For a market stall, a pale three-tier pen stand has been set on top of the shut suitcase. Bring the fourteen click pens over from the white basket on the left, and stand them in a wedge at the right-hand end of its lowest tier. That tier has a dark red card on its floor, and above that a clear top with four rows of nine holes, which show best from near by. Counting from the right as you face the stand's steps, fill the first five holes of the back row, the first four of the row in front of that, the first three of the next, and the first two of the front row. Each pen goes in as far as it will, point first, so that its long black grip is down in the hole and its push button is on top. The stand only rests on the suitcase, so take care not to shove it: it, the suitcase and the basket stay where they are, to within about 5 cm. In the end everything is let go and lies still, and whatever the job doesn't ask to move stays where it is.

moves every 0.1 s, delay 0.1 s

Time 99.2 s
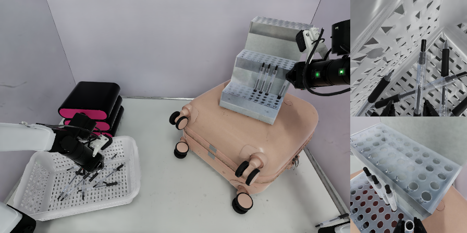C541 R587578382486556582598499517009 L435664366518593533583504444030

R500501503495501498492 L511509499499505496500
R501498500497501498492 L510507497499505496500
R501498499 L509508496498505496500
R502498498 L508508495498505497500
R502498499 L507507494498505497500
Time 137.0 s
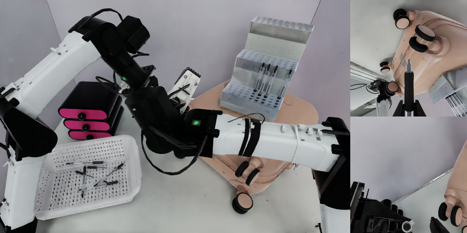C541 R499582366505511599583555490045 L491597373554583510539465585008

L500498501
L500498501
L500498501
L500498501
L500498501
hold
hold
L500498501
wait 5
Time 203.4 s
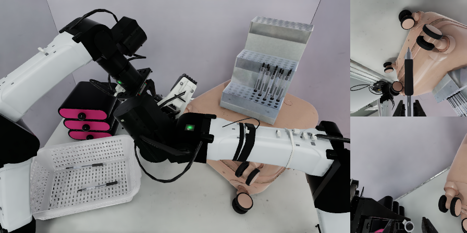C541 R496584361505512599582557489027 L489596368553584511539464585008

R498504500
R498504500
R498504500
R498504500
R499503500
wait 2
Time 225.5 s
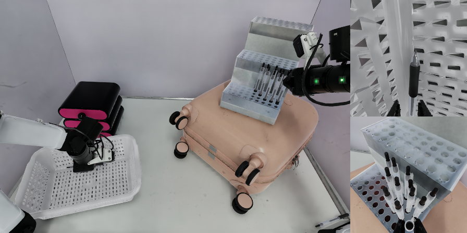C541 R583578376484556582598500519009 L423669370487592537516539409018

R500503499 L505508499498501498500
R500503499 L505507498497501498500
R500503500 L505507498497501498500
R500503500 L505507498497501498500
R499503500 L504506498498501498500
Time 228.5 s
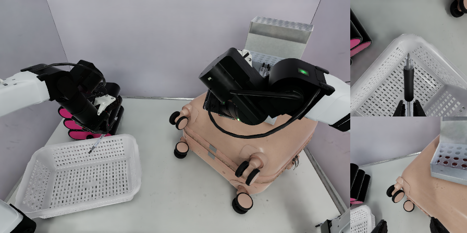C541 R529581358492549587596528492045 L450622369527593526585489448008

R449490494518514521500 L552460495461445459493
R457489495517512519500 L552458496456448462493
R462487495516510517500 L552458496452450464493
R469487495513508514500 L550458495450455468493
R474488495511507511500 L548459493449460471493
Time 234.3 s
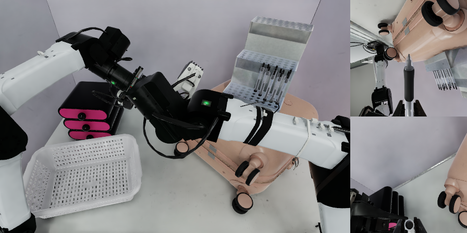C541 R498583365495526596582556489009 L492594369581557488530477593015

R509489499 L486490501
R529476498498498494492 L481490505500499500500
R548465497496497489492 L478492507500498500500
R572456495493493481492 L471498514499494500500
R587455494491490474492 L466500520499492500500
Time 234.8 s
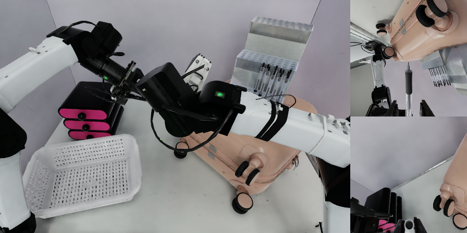C541 R508574365495528596584553489009 L485591373582557491526477594022

R593465492489486468492 L461499525499489500500
R591480491488483464492 L459501526499488501500
R584499490487480461492 L460503525498489501500
R577513491486478460492 L462504524498489501500
R566521492487478464492 L468504521498491501500
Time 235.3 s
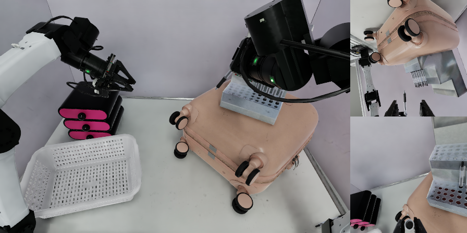C541 R549555362492538592596529497009 L469590386582556506509476597022

R558523493488478468492 L473503518499492500500
R545524500490479474492 L482503512499495500500
R535523507492480479492 L488503509499497500500
R521523517493483485492 L495503504
R509522524495485489492 L499503502
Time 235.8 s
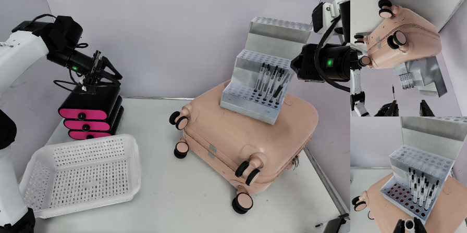C541 R576558360492548588600506506009 L461590391582556513501476597022

R495518529497487493492 L500503502
R488515532498488496492 L501503501
R485509529500490498492 L500503501
R485508528500492499492 L501503501
R485508523500493499492 L500503501
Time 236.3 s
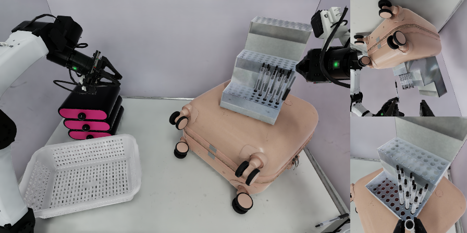C541 R581562366489552585599500513009 L461590391582556513501476597022

R486507519500495499492 L501503501
R487507516500496499492 L501503501
R488507514500496500492 L501504501
R489507514500497500492 L500504502
R489507514499497499492 L500504501
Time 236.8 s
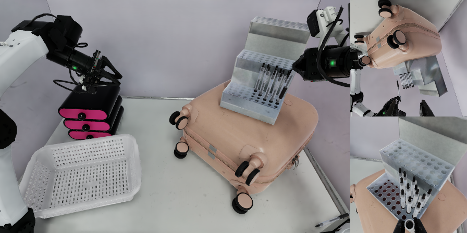C541 R580563368486552584599500516009 L461590391582556513501476597022

R491505512 L500502501
R494503509
R498499503
R500496499
R502496498
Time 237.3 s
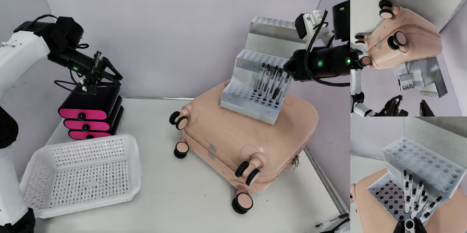C541 R577565372485553583598499519009 L461591391582556512502477597022

R502497497
R502497497
R502497497
R502497497
R502498498
R502498498
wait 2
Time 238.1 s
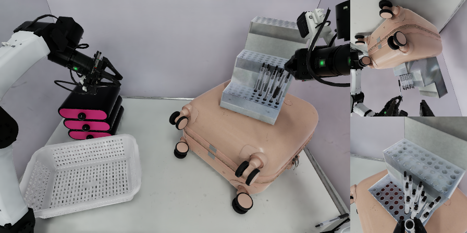C541 R577564372484552584598499519009 L461591391582556512502477597022

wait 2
R500501500
R499501499501500500492
R498505499
R497509499
R497516501
R497521504
R496524506
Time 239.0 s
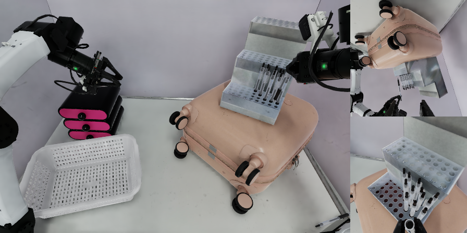C541 R578567370484552584598499519009 L461591391582556512502477597022

R496523507
R496525506
R496531507
R495535509495500498492
R495535510493500497492
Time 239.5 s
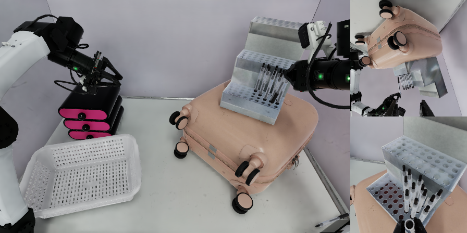C541 R578572371483548586598501519009 L461591391582556512502477597022

R497529508492500497492
R496527509490500496492
R496525509489500496492
R496522507490500497492
R498513504493500498492
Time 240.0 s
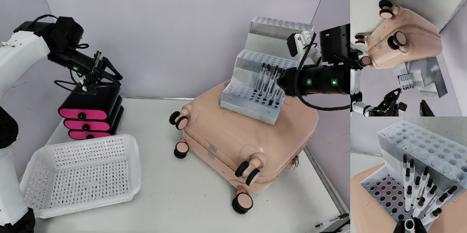C541 R577577373485555582598499519009 L461591391582556512502477597022

R499506501496500500492
R499504501
R499505501
R499507501
R499506501
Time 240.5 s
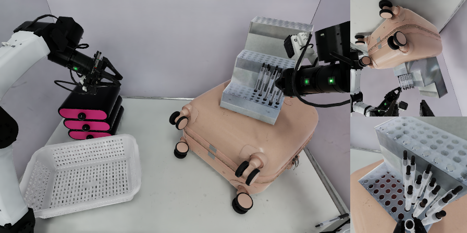C541 R577578374485557581598499519009 L461591391582556512502477597022

R499505501
R500503500
hold
hold
hold
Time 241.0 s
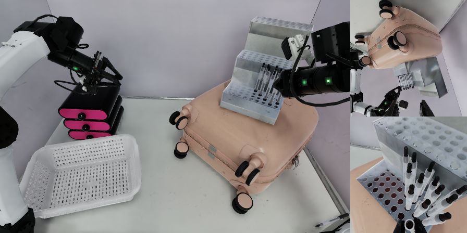C541 R576580374485559579598499519009 L461591391582556512502477597022

R500499500501500500514
R500499500501500500508
R500500500501500500507
hold
hold
hold
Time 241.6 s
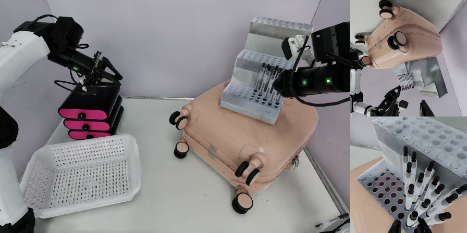C541 R576580374485559579598499519017 L461591391582556512502477597022

hold
R500497497
R501496495
R502492488
R503489483
R507487476
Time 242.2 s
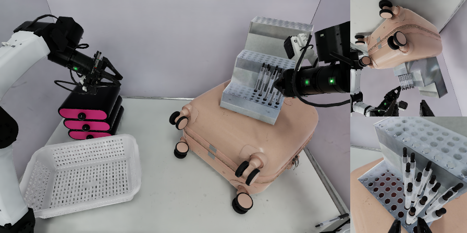C541 R577579373485558580598499519017 L461591391582556512502477597022

R510485471
R519486466499500495500
R526491462497499491500
R533502456494496482500
R539514453491493474500
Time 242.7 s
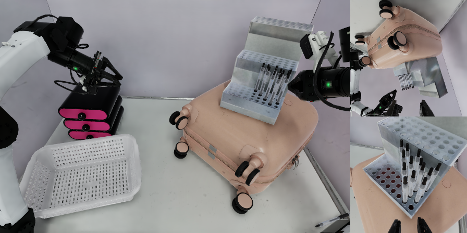C541 R581574362485558580598498520017 L461591391582556512502477597022

R544530450486488464510
R547542449483484457510
R547558449478479454508
R546572448474476452500
R545577449471473453500
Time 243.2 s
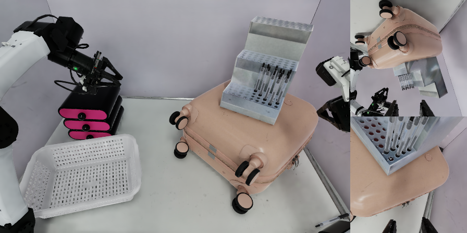C541 R598585342500573569585464538027 L461591391582556512502477597022

R542576449469470456500
R538573453468467460500
R534571456466465464500
R526571463464462470500
R520571467462460474500
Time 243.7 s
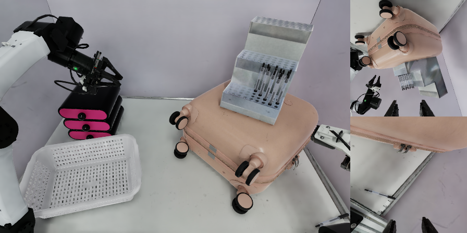C541 R614612325521587544550452572027 L461591391582556512502477597022

R514569473463460480500
R509566479465461484500
R506559487470465488500
R505554492473469491500
R504547496476473493500
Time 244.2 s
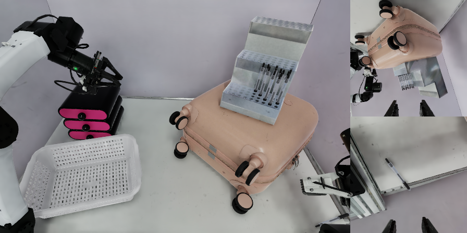C541 R618637317525595517509481598027 L461591391582556512502477597022

R503543497478476494500
R503536497481480496500
R503532496484483496500
R502525496487487497500
R502521494489490498500
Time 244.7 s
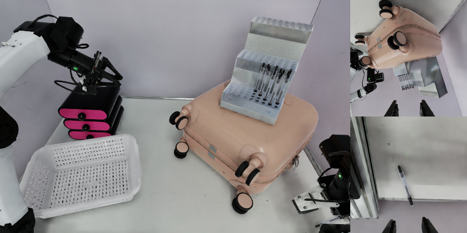C541 R618649318526596505490498599027 L461591391582556512502477597022

R502515493491492498500
R501511492492494498500
R501507490493495498500
R501505489492496498500
R501505487492496499500
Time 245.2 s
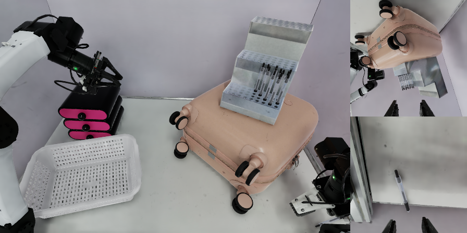C541 R618653320527596505486499599027 L461591391582556512502477597022

R501505487491496499500
R501505487492496499500
R501505487492497499500
R501503489494498499500
R501501492496499499500
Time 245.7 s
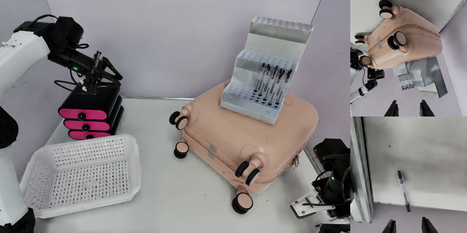C541 R618654318527596501483504598027 L461591391582556512502477597022

R500500495
R500500497
hold
hold
hold
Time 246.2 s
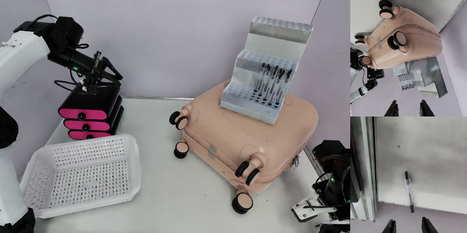C541 R619654317528596499482506598027 L461591391582556512502477597022

hold
R502506501
R502506501
R501505501
R501501505
R501500506503500500500
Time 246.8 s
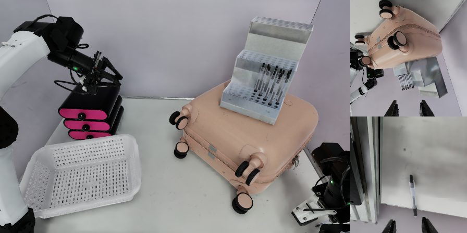C541 R619655315528596497481508598027 L461591391582556512502477597022

R501500505
R501500505
R501500504
R501500503
hold
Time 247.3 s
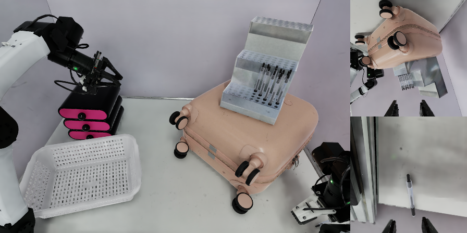C541 R619656316528596499481507598027 L461591391582556512502477597022

hold
hold
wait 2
R502505500499500501500
R503511501498501501500
R505520501497501502500
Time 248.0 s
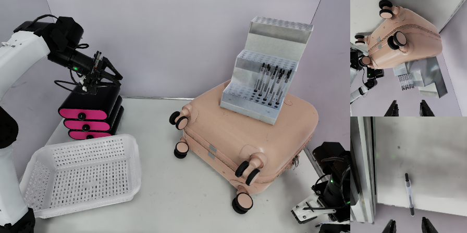C541 R620656316528596499482506598027 L461591391582556512502477597022

R506526502497500502500
R506528504
R505526507
R503520509503497501500
R502516510504498501500
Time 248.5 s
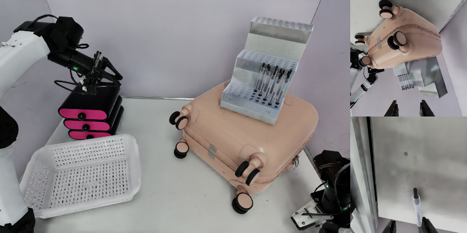C541 R622666314527596492484513598027 L461591391582556512502477597022

R502512508504498501500
R501511506503499501500
R501510505
R500509505
R500508504
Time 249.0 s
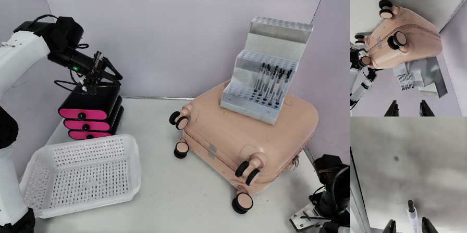C541 R623671315527596494483511598027 L461591391582556512502477597022

R500507503
R500505503
R499504502
R499503502
R499503502
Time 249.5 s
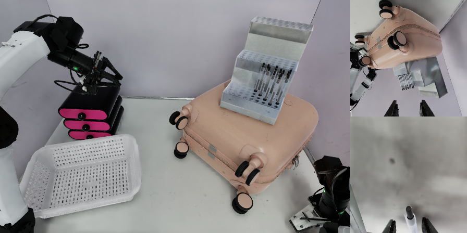C541 R624672316528596495482511598027 L461591391582556512502477597022

R498503502
R498503502
R498503502
R499503502
R499503502
R498503502
R498503502501500502473
R498502502501500502473
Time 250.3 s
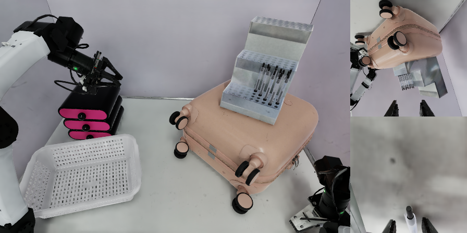C541 R624672316528596495482510598021 L461591391582556512502477597022

R498502501500500502485
R498501499500500502492
R498501499500500502492
R498501499500500502492
R498501499
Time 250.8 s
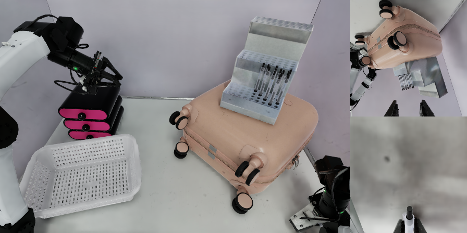C541 R624672316527596496482509598008 L461591391582556512502477597022

R497501499
R497501499
R498501499
R496497500
R494493501
R492486502
R490479504
R489474507
R490472509
R491477505501503501492
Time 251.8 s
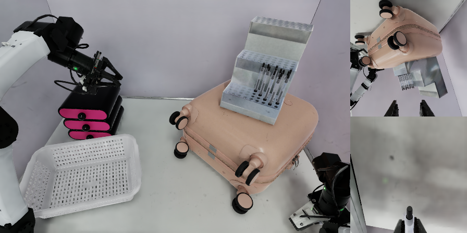C541 R622668318527596496480510597008 L461591391582556512502477597022

R493482502500503501492
R495487501500503501492
R496489502501503501492
R497490504502502501492
R497491505502502501492
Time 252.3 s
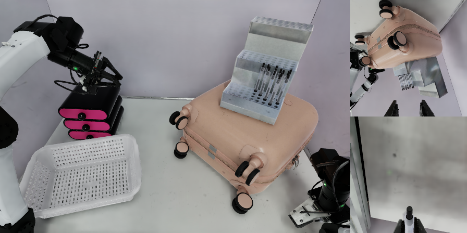C541 R621665317527596494481512597008 L461591391582556512502477597022

R497491506503502500492
R497491507503502500492
R498492506503501500492
R499496503
hold
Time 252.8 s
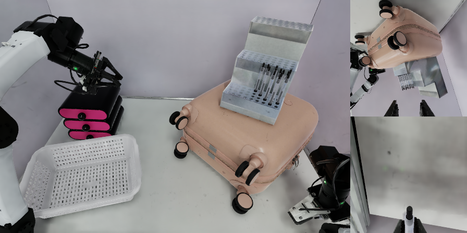C541 R621663318527596496482509598008 L461591391582556512502477597022

hold
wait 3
R500495500
R500490501
R500474502
R499460503
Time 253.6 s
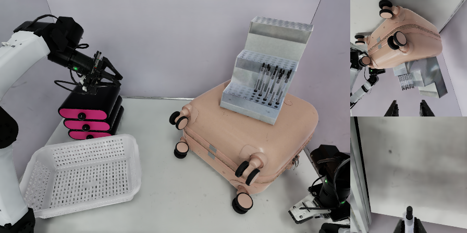C541 R620661319527596496483509598008 L461591391582556512502477597022

R499442502503502500492
R499431499505505500492
R498423495510510501492
R497420493514513501492
R493420495521519504492
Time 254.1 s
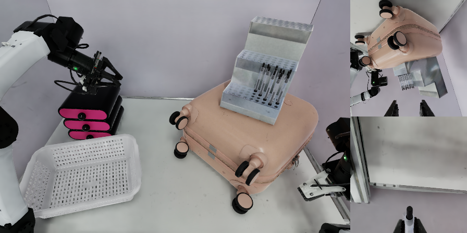C541 R621636324527596509487495599008 L461591391582556512502477597022

R490421498527523507492
R485421506532526512492
R481421513535528517492
R476421520536528523492
R473422526536529527492
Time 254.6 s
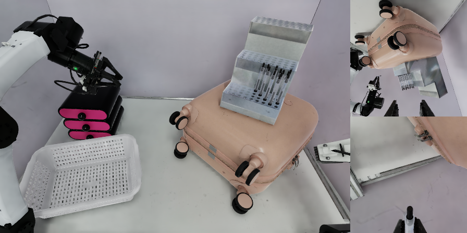C541 R615601326523588542512455589008 L461591391582556512502477597022

R473428531534529533492
R474432534534529536492
R477438535533529541492
R476438537535527544492
R474442539535523547492
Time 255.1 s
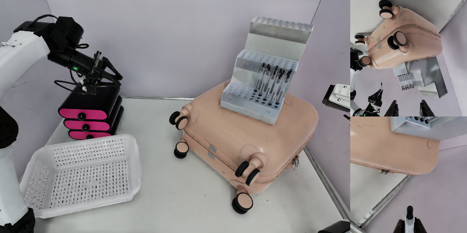C541 R603577334506573569552439560008 L461591391582556512502477597022

R472443541534520549492
R473449539532517548492
R472456539528513547492
R473465535525510543492
R474469534523508541492
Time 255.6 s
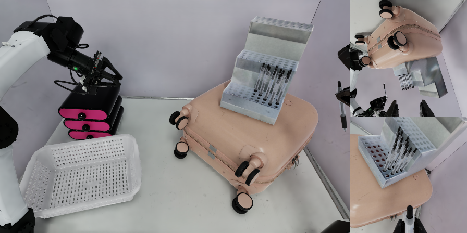C541 R593565345489546588589465530008 L461591391582556512501477597022

R475473529520505537492
R479473526519503533492
R482474527517502528492
R483478529515501523492
R486481533513501517492
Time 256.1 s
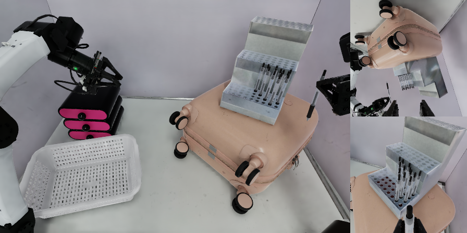C541 R586564351481532593596489524008 L461591391582556512501477597022

R489485536511501513492
R492488538509501509492
R492491537508500507492
R494491531508500505492
R495490526509500505492
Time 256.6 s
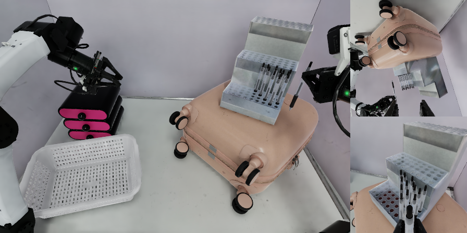C541 R583564362479527594597497522008 L461591391582556512501477597022

R497489519508500504492
R499485513509500504492
R500485510509500503492
R500486509508501503492
R501488509507501503492
